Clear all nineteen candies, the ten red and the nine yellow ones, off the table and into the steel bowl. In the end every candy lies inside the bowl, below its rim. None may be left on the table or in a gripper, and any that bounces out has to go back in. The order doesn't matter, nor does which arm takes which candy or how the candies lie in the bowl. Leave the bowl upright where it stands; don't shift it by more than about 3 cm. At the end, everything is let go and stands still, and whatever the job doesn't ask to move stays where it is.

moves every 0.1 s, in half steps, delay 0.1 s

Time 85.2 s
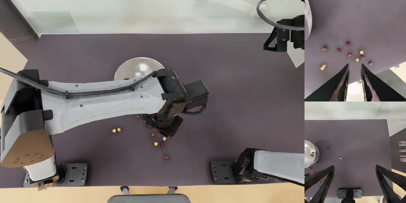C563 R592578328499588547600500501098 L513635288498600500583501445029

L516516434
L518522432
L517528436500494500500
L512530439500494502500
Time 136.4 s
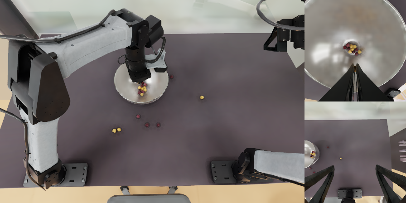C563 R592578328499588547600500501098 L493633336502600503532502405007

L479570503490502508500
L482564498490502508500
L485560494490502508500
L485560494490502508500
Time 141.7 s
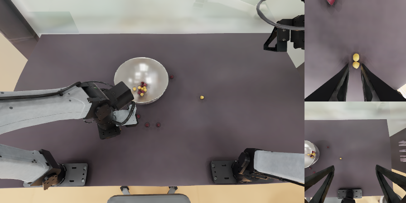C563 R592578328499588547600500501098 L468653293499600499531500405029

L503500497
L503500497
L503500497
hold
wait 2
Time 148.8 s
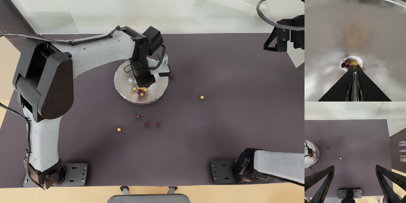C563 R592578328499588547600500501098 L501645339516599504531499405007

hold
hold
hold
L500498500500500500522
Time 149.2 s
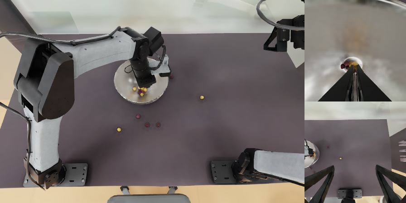C563 R592578328499588547600500501098 L501645339517598505531499405007

L498496500500500500522
L492460498500502500511
L485424494500506502500
L472404481501510504500
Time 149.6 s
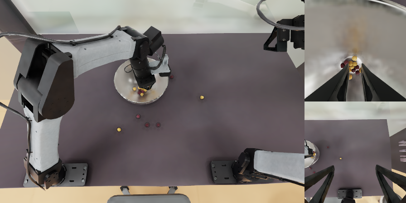C563 R592578328499588547600500501098 L500642337515599502531497405029

L462394469506516501500
L451406454508518502500
L447418446510520502500
L443448444505516505500
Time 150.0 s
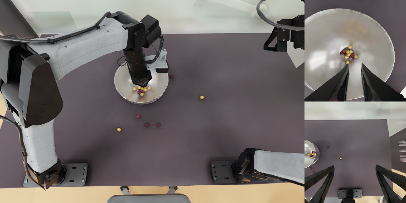C563 R592578328499588547600500501098 L495628332515599502526498403029

L439468436502516511500
L436472432501518513500
L439470434501518513500
L442472433504518509500
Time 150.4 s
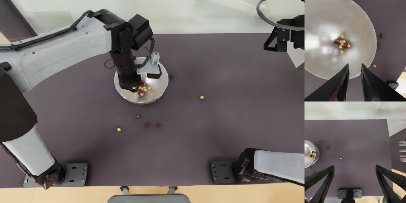C563 R592578328499588547600500501098 L488624322511599500520498402029

L441482429504518511500
L443490429504516511500
L450510431504516511500
L453530429501516513500
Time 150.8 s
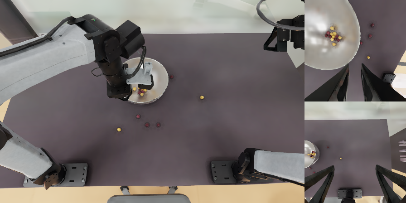C563 R592578328499588547600500501098 L481622311509600500513499401029

L460538435501516513500
L464546442502516511500
L468554443504516509500
L467554447504514511500
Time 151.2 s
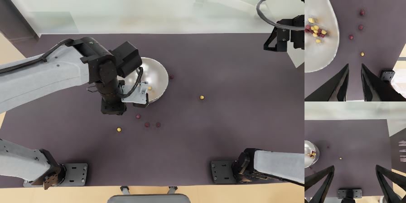C563 R592578328499588547600500501098 L478630301505600498506498400029

L469562456502514511500
L472564469504512511500
L473564475502512511500
L475542482502510511500
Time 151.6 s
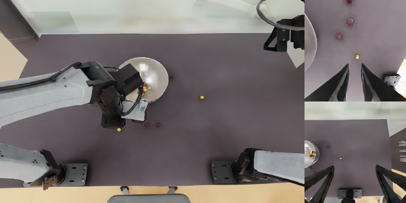C563 R592578328499588547600500501098 L477640296503600499500499400029

L476540488502506511500
L479542491500506508500
L476546490500504510500
L476542490500504510500
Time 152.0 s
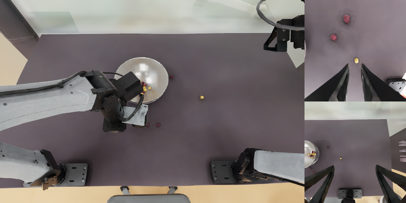C563 R592578328499588547600500501098 L477645295503600499499499400029

L476536490500504508500
L476532490498504508500
L476530490498504510500
L477530493500504510500
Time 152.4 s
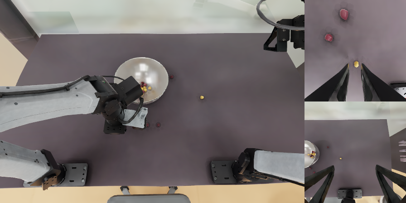C563 R592578328499588547600500501098 L476649295502600499499499400029

L477530493500504508500
L478524491500504508500
L476518490500504508500
L477514493500504508500
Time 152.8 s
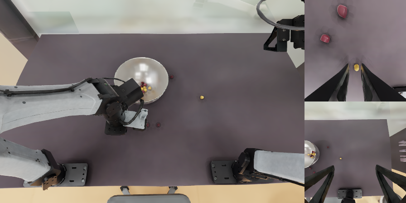C563 R592578328499588547600500501098 L476651295502600499499499400029

L478512491500504508500
L477512493500504508500
L477512493500504508500
L483508494501504506500
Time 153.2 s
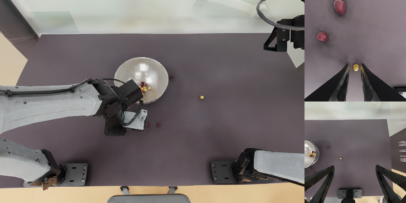C563 R592578328499588547600500501098 L475652294500600499498499400029

L490504498
L496500499
hold
hold
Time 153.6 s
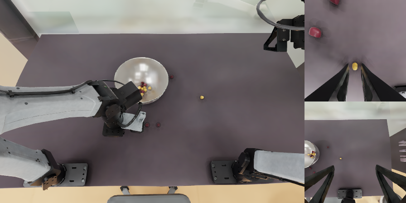C563 R592578328499588547600500501098 L473653294499600499497499400029

hold
L500498498498500500478
L500498500498500500478
L500498500500500500491
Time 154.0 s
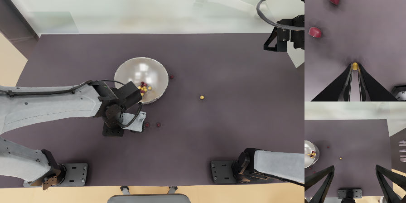C563 R592578328499588547600500501098 L474653294499600499497499400006

hold
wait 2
L503458505
L502418511
L523390542504500493500
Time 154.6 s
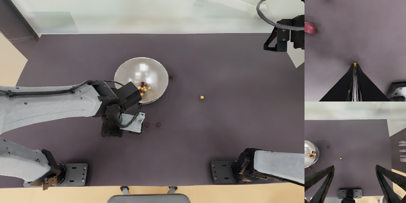C563 R592578328499588547600500501098 L471649292493600495497495400006

L545382572509500488500
L544390582509500490500
L540400581505500495500
L526440557
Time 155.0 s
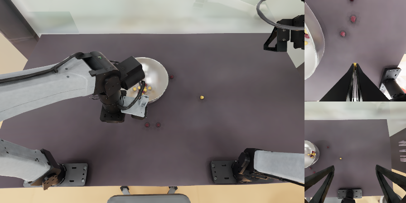C563 R592578328499588547600500501098 L477630302497600498496498400006

L516472537
L505494515
L503496513
L503494513
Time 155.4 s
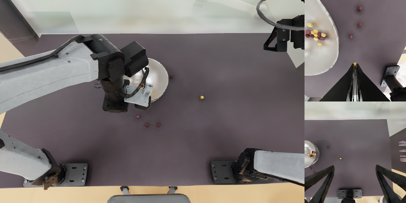C563 R592578328499588547600500501098 L479627305498600499496499400006

L503494513
L502496511
L501498506
hold
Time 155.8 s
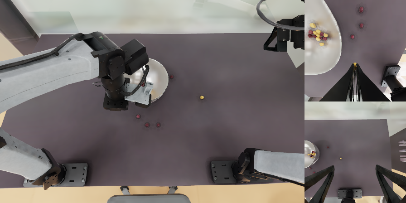C563 R592578328499588547600500501098 L479627306499600499496499400006

hold
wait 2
L515490524
L530480548
L533482553
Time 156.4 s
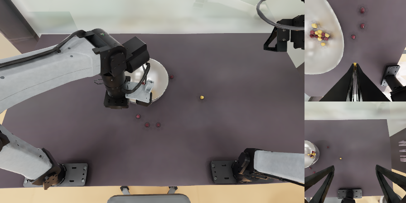C563 R592578328499588547600500501098 L482625310498600499497499400006

L534488557
L535488562
L530492554
L521520550
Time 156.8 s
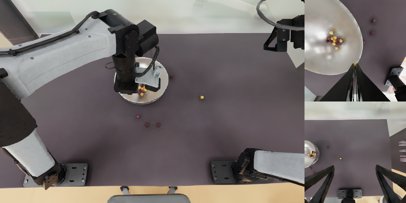C563 R592578328499588547600500501098 L488623321499600499497499400006

L513544548
L507548539
L505556538
L504552534
